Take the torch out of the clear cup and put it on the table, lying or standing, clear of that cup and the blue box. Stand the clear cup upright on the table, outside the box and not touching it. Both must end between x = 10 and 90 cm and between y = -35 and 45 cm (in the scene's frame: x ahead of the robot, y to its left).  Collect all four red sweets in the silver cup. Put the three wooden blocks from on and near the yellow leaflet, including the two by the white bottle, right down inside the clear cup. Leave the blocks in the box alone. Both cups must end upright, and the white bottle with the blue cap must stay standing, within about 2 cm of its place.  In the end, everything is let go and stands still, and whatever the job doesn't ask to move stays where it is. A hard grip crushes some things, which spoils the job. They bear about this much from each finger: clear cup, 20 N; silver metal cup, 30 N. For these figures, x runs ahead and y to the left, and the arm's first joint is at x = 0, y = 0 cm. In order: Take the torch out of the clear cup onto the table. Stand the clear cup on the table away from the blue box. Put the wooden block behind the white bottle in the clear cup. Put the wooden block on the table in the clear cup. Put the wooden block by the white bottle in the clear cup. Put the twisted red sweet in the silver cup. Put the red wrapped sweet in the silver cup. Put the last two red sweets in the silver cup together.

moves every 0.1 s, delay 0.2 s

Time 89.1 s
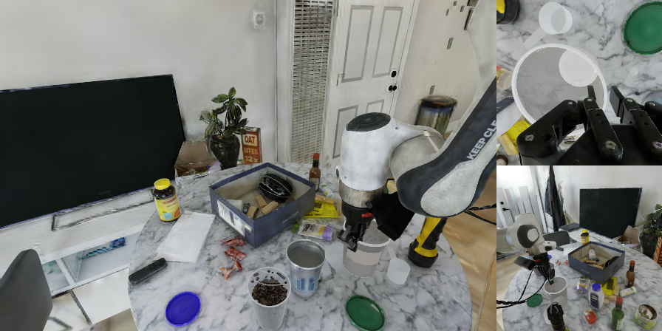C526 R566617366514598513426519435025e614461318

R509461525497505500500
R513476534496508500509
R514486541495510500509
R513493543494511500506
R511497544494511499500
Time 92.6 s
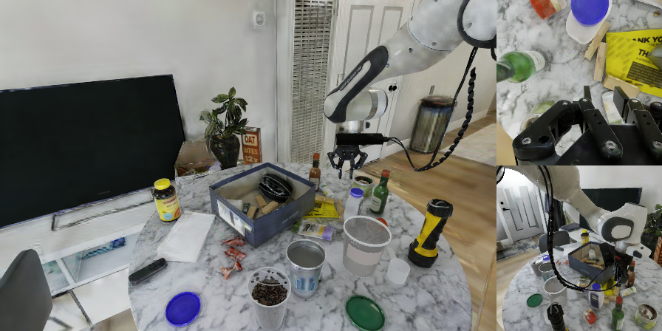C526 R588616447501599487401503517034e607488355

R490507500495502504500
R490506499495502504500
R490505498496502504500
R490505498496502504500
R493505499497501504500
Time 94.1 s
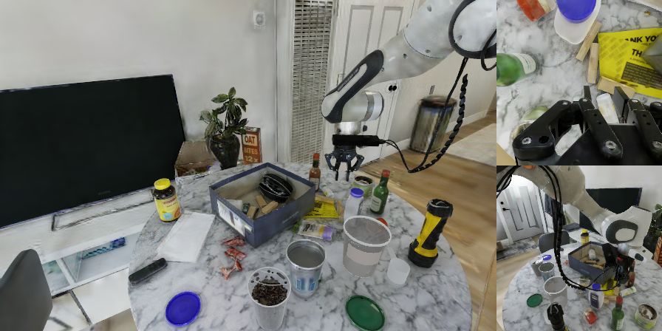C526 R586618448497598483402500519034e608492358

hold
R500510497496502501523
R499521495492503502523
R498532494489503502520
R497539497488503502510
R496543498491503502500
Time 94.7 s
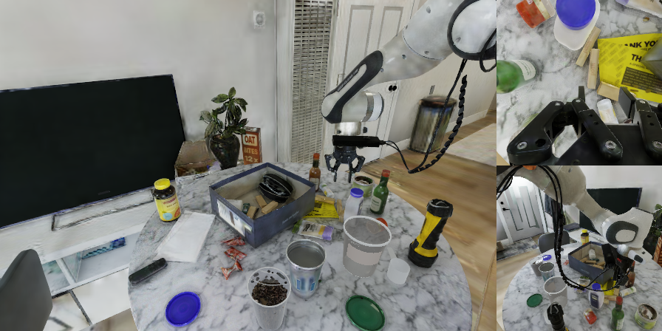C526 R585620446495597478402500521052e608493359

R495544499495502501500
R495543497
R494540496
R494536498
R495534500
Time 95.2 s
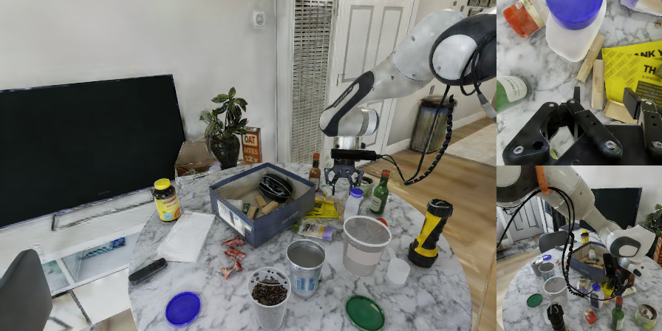C526 R585634441493594468403501523057e607503365

R499525505
R503518510
R503511512
R503510511
R501510509
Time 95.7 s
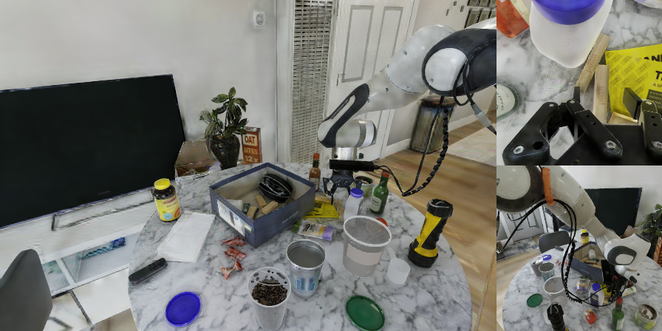C526 R584642440493594467403501523057e606507367

R499508508
R498507508502500500460
R499505506502500500460
R499504505501500500460
R500502503501501500460
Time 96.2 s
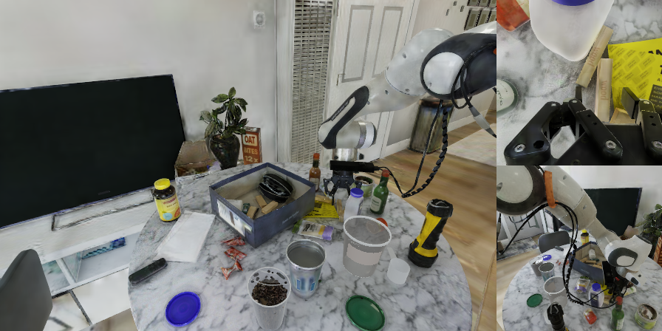C526 R585644441493595468403501523049e607509367

R501500501500500500466
R501499500500500500475
R500499499500500500485
R500499499500500500485
R500499499500500500485
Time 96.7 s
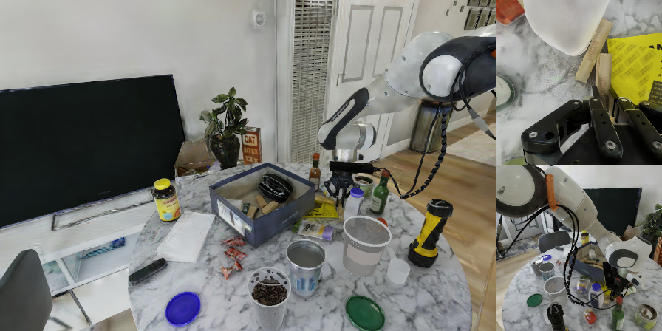C526 R585645443493595469403500523015e607509368

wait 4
R502478505
R503457512
R504436514
R505421511
R507415503
R507416497498500497490
R507426487497501497490
R507435479497501497490
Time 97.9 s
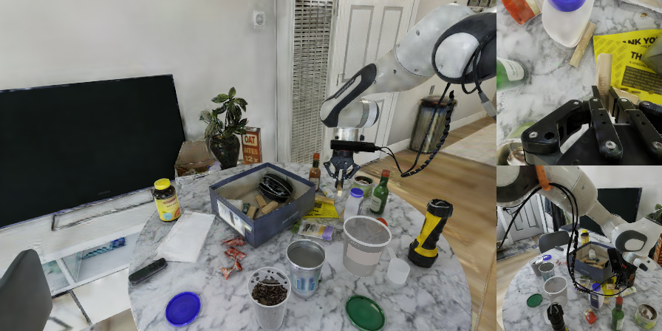C526 R584624449490595472403497522015e610501365

R506451467500497497490
R505462457503493497490
R504474447506489497490
R503482442509486498490
R504489438510486499490
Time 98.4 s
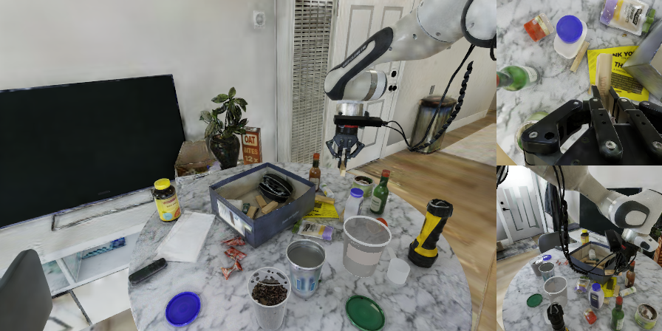C526 R583603445491596473402496519015e612487357

R506493436510486499490
R507494436509486500490
R508494437509486500490
R507494439509486501490
R506494440510486501490
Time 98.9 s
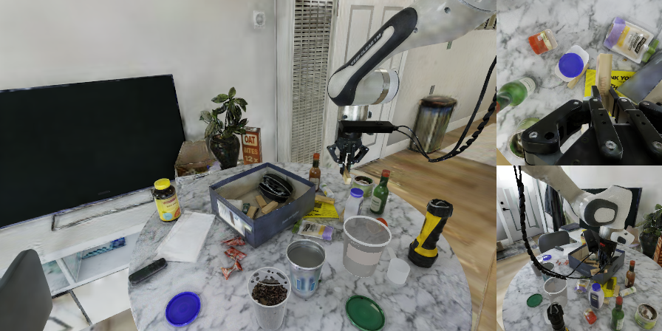C526 R579601428495598483400496503015e613473342

R505494440510486501490
R504494440510485501490
R503494440510485501490
R503494441510486502490
R502494441509486502490
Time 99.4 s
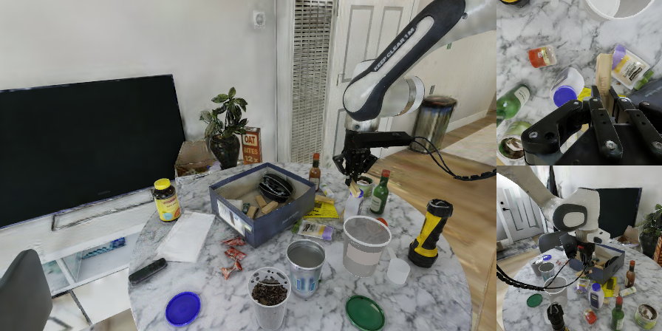C526 R578601410497600495401496485015e619463328

R502494442509487502490
R504495456507491501490
R504495460506493501490
R504495464506493501490
R503496466506493502490
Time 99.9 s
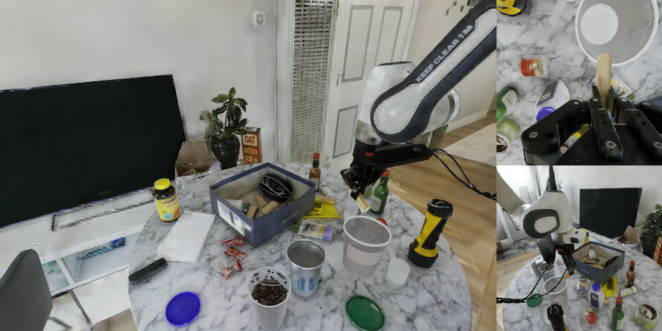C526 R575600393496600505405497468015e626458316

R503497472504496501490
R503497474504496501490
R502497478503497501490
R502497479503497501490
R502498481503497501490
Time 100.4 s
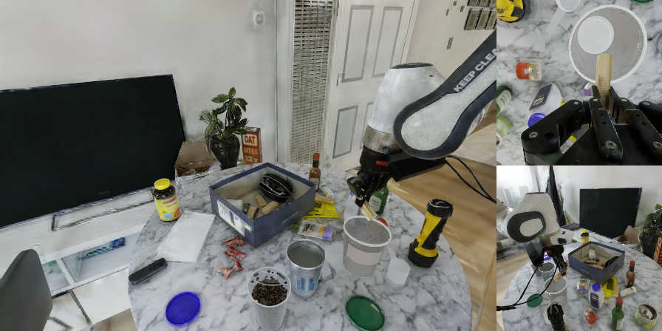C526 R575600385494599511408499461015e630456311

R503498482503498501490
R503498483502498501490
R503498483502498501490
R503498484502498500490
R503498487
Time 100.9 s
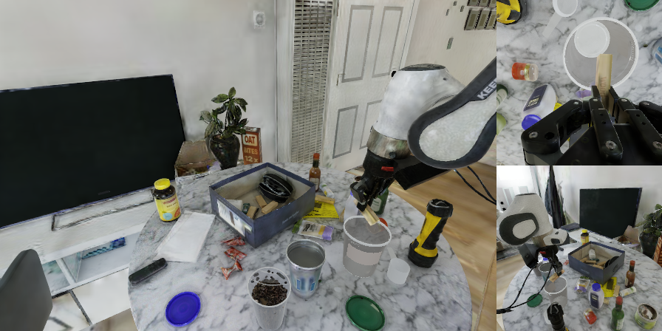C526 R574599380493599513410499457015e632456308

R504498490
R504498494
R505498495
R505499496
R505499495
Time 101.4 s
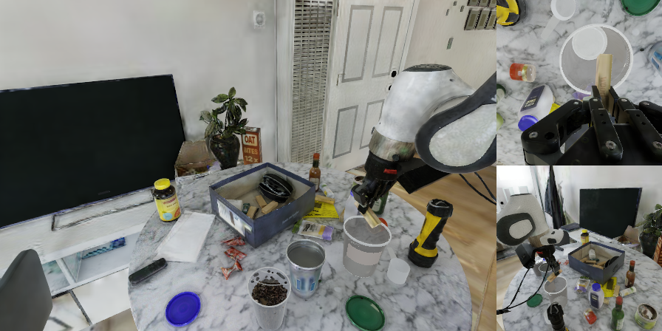C526 R573599378493599514411500455015e633456306

R504499496
R503499497
R502499499
hold
hold
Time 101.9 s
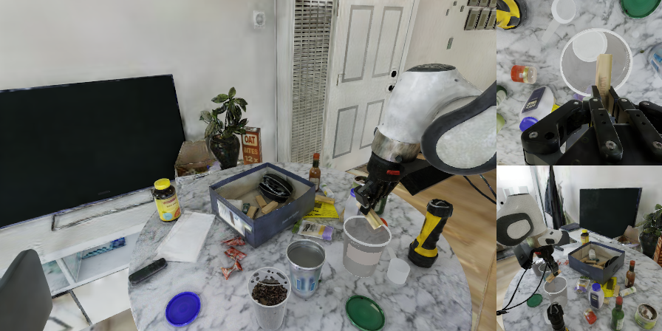C526 R574599376493599515410500455015e634455305

hold
hold
hold
hold
hold
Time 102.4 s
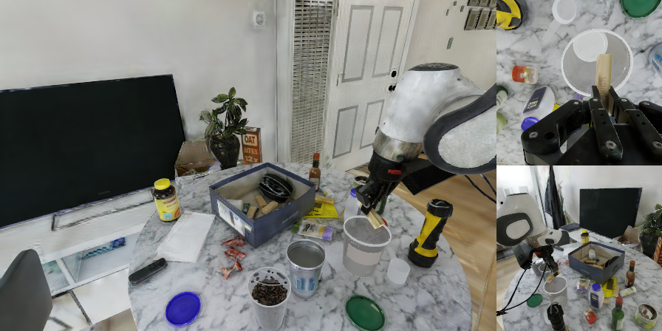C526 R575599376493599515410500456015e635455305

R498512501
R496524501
R496535500
R497544500
R498547501
R499548503
R499544505
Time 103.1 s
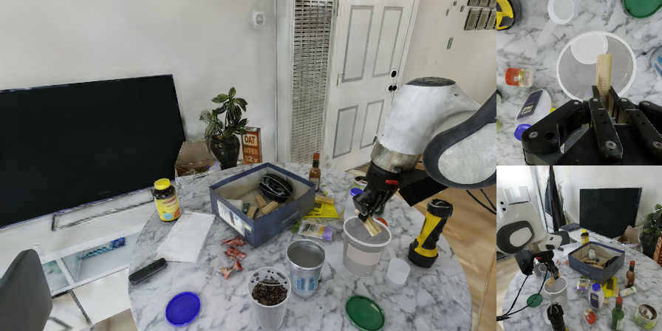C526 R574606376492598516411500455015e629457311

R498540506
R500533505
R501528502
R500519501500501500514
R499512502500500500509
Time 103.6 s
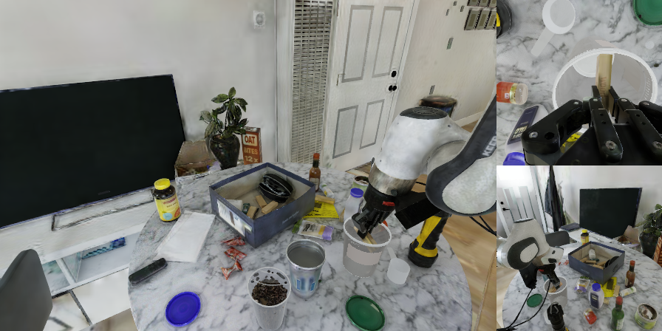C526 R575619375492599515411500455015e619461322

R497506503500500500509
R497504503
R497503504
R497503503
R498503503
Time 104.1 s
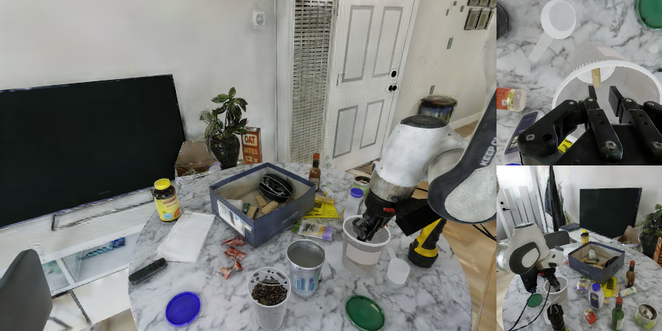C526 R576622375492599515411499455023e616463325

R498503502
R499503501
hold
hold
hold
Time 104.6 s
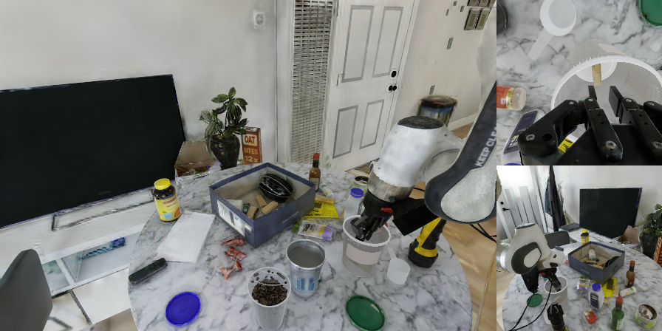C526 R575623376492599515411500455023e615464326

R499476499
R500453499
R502441505501499500500
R506434509501496499500
R510449519501493499500
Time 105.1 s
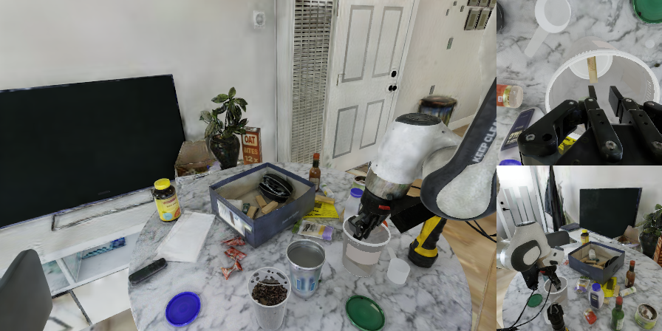C526 R573619376491599515410499456023e617463324

R511467526500492499500
R510484534499491499515
R508495541498491499515
R505500545498491499512
R502503547498490499500
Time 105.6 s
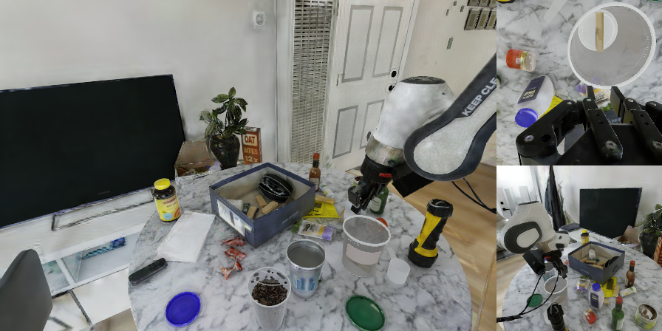C526 R574604387489598518414500450031e627458314

R500504547498490499500
R500505548498489499500
R499505548498489499500
R499504548498489500500
R497504547498489500500
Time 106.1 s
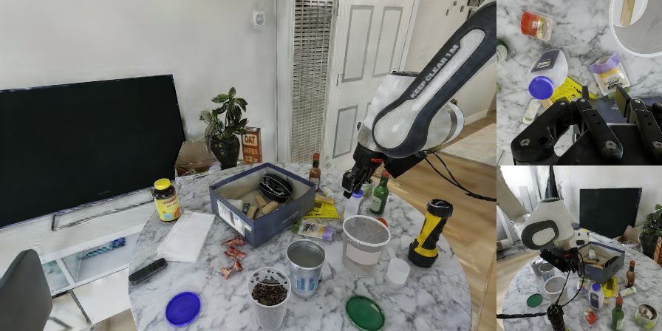C526 R575603404488598518419501441038e622460322

R496503547498489501500
R494505546498488501500
R494506547497488501500
R493510546497488501500
R493512547498488502500
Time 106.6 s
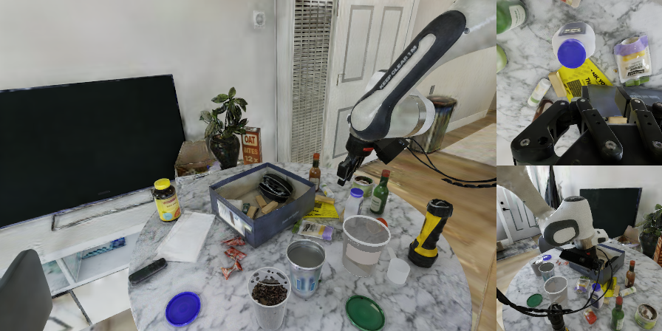C526 R576604423486597518427502431038e619465332

R492517546498488502500
R492520545498488503500
R491522541498489503500
R491521536498490503500
R491519529498491503500
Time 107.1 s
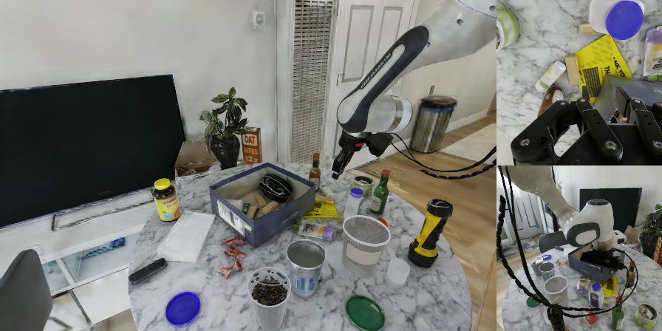C526 R577608440484597516437503423038e617473344

R491512519497494503500
R491509515497494503500
R491506512498495503500
R492505511498495503500
R493504509498495502500
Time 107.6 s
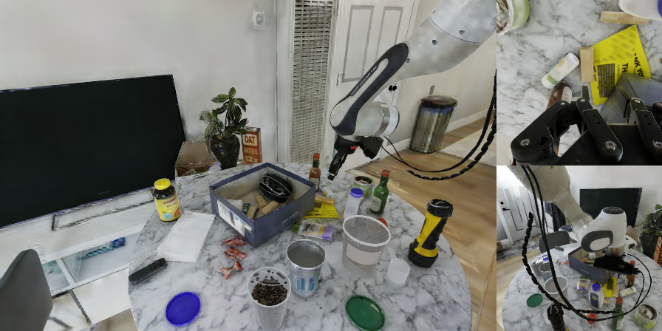C526 R577615450483597515442502418038e616481353

R494504508498495502500
R494504507498496502500
R494504507498496503500
R494504507498496503500
R495502504497496503500
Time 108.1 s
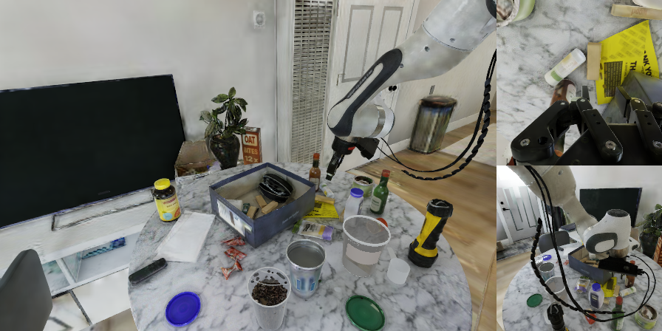C526 R576618454482597515445503417038e615484356

R495500502497497502500
R495498500498497502500
R494497499498497502500
R494497498498497502500
R495497497498497502500
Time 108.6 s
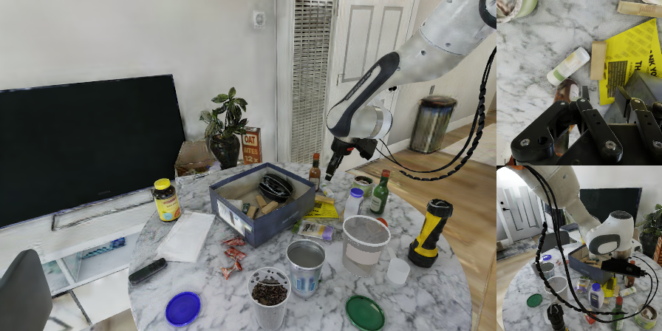C526 R576619456482597514446502416038e616486358

R495497498498498502500
R497498499
R499499499
hold
hold
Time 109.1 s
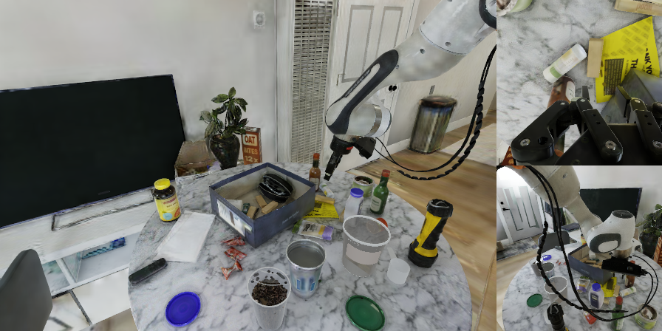C526 R575618455480597512448500415038e615486358

hold
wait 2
R495513502499500499500
R489527504499499498500
R485539507499499497500
R483548510499499497500
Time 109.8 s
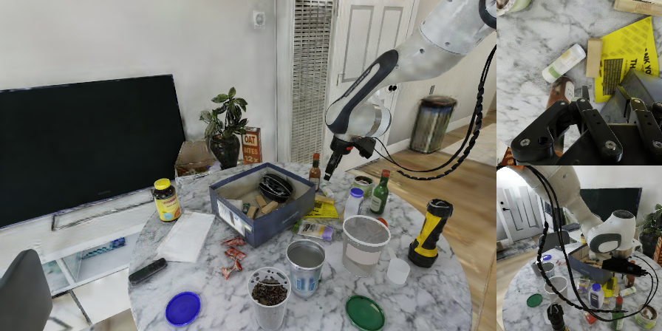C526 R574619455480597511448499415038e615487358

R484551512500499497500
R486552513
R489545514502500498500
R491538515503501498500
R496527512504501498500
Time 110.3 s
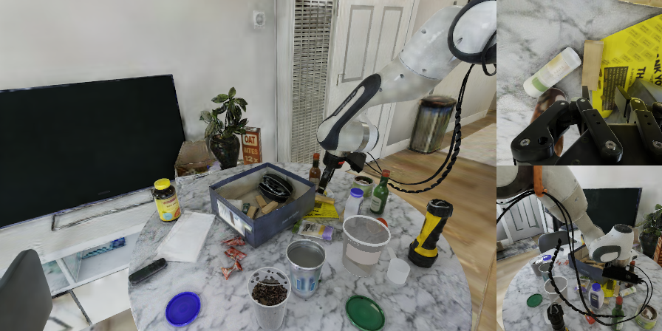C526 R570635455481598507450496414038e612498364

R500519510504501498500
R501511508504501498500
R501507505503501498500
R501506504503500498500
R501506504503500498500
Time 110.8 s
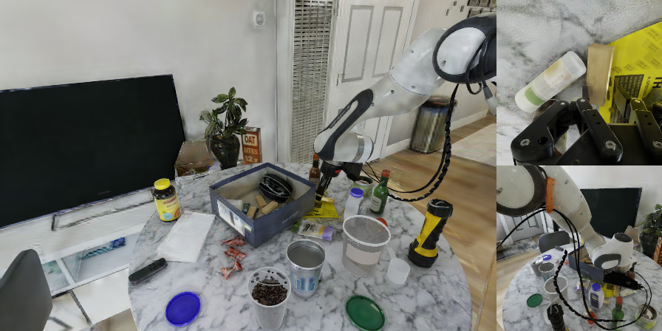C526 R569643457481598508450497414039e610505368

R501506504503500498461
R501506504503500498461
R501506502502500498465
R501506500501501498473
R501507499501501499475
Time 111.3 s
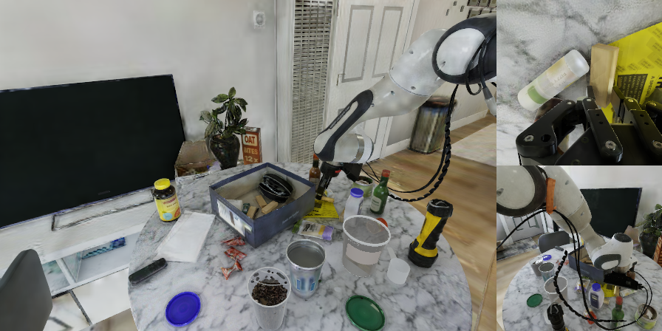C526 R569643458481598509450498414026e610506368

R502507499501501499476
R502507499500501499476
R502507498
R502507498
R502507498
R502507498
R506485496
R510463494
R512447488500503499490
R514434481500506498479
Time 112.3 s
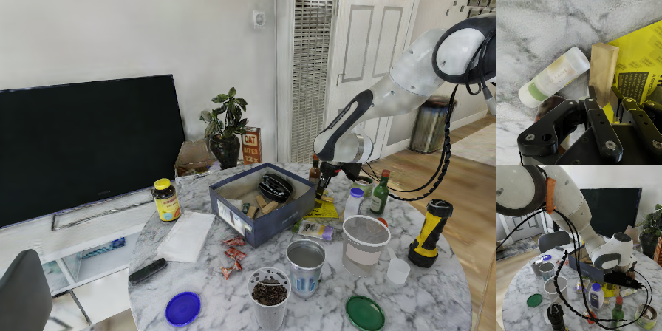C526 R569643459481598510450499414022e610504367

R513430472499509498480
R512433465498511498480
R511437460497512498480
R511442458497513498490
R512445456497513498490
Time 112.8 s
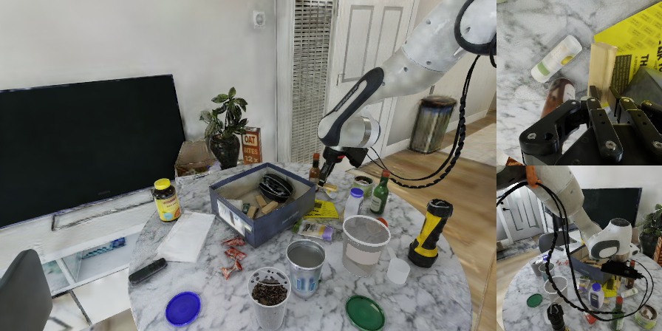C526 R570626457482597514443501418019e611492360

R512447454497514498490
R513452450497514498490
R513456446497515499490
R514463441497515499490
R514469438497515499490
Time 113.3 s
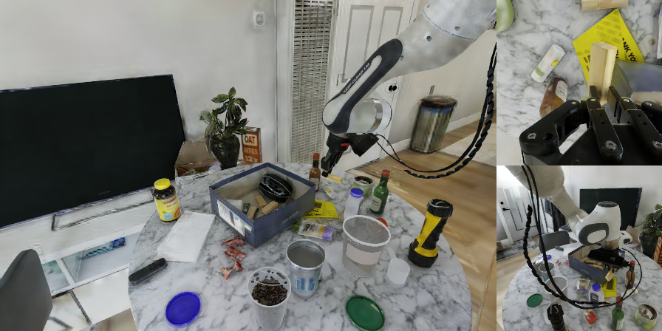C526 R570610446485598515430501428019e611478348

R514477437498515499490
R514482437499514500490
R514486438499514500490
R514488439500514501490
R513488440500514501490
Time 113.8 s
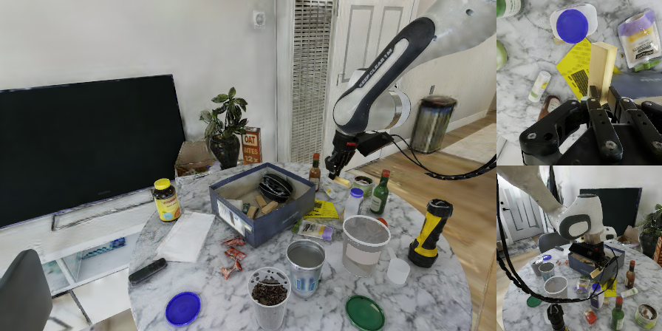C526 R571604428490598515419500442019e614469335

R513488440500514501490
R512489439500514501490
R512490440500514501490
R512492440500514502490
R511493440500514502490
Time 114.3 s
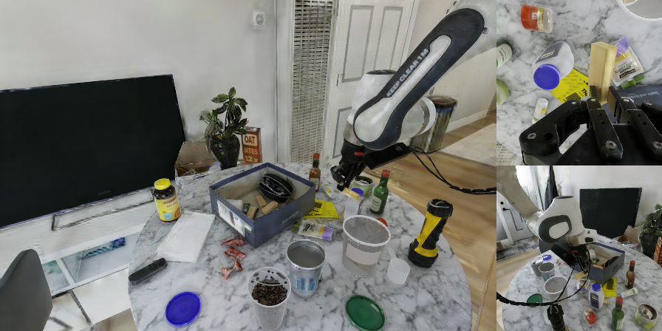C526 R572604410494599516410501455019e618463325

R510492455500510502490
R510493458500509502490
R509494463500509502490
R509495464500509502490
R507495471500506502490
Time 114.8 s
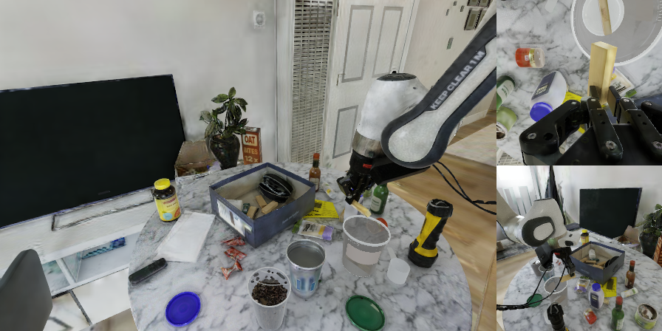C526 R573604394496599516405502468019e623459318

R506494473500505502490
R505494475500505502490
R505495476500505502490
R504495478500505502490
R505495479500504502490
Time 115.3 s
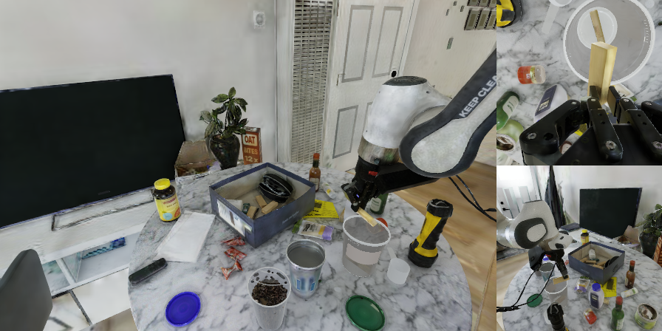C526 R574605387497599517403502474019e626458316

R505495481500504502490
R505494481500504502490
R505494482500503501490
R505494485
R505494488
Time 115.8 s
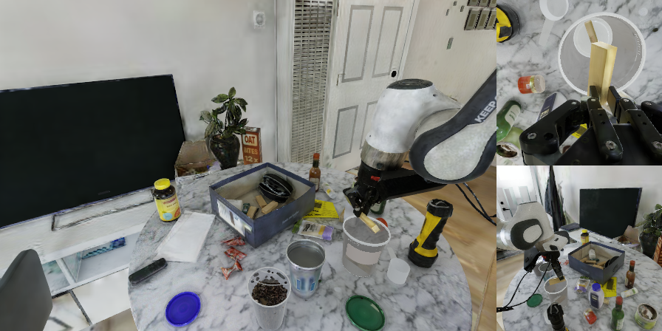C526 R574606382498599517402501478018e627458314

R506493491
R506493492
R506493492
R506494493
R505495495
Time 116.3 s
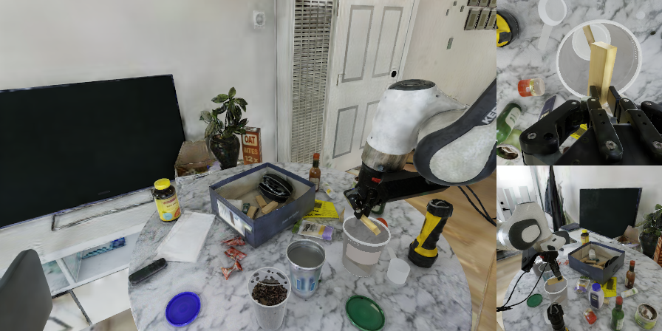C526 R574606380497599517402501479018e628457314

R504497497
R502499499
hold
hold
R500502501
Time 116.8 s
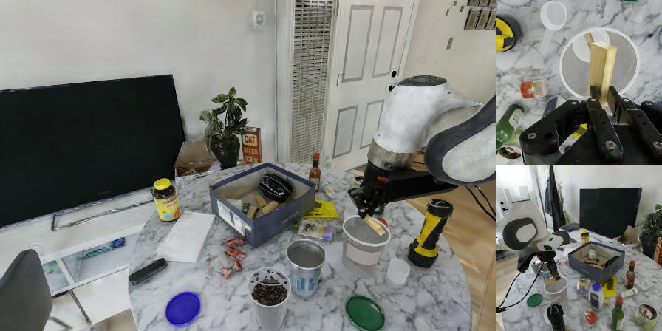C526 R575604378496598517402500480018e631456311

R500502502
R500502502
R499502502
R499501502
R499501502
R498501502
R498501502
R499501502
hold
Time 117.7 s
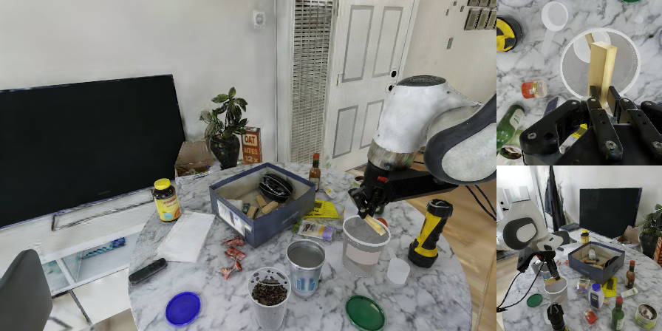C526 R575604378497599517402500480018e631456311

hold
hold
hold
hold
hold
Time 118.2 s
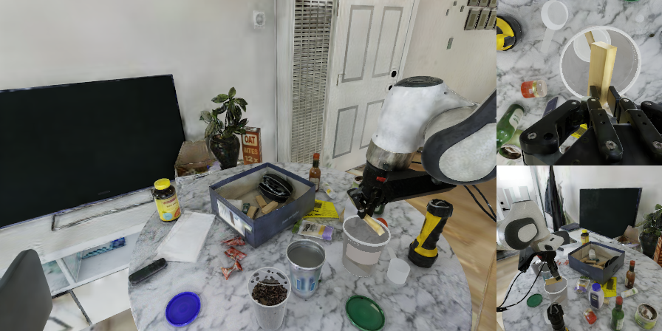C526 R575605379497599517402501480018e629457312

R497511502
R494522504
R493533505
R492541506
R493542505
R495540505
R499532503
R502525501
